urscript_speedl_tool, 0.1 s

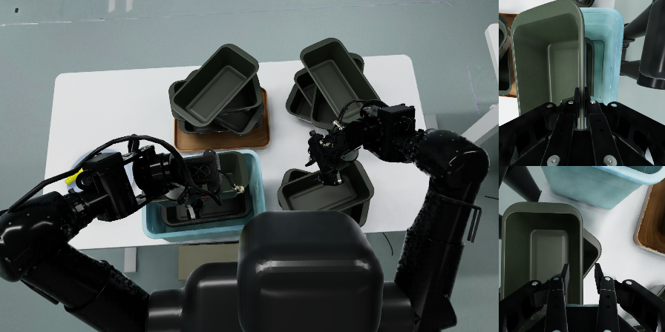R 159 1066 359, -34 94 -3, -37 -11 92, 37. L -123 952 259, 18 98 11, 14 8 -99, 8. Camera 1227, -1 94 33, 100 1 0

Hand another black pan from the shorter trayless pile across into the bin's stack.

speedl(in_tool([-0.001, -0.005, 0.020, 0.00, 0.00, 0.00]), a=5) # right
rq_move(144) # right
speedl(in_tool([-0.007, 0.011, 0.020, -0.03, -0.02, 0.01]), a=5) # left
rq_move(255) # left
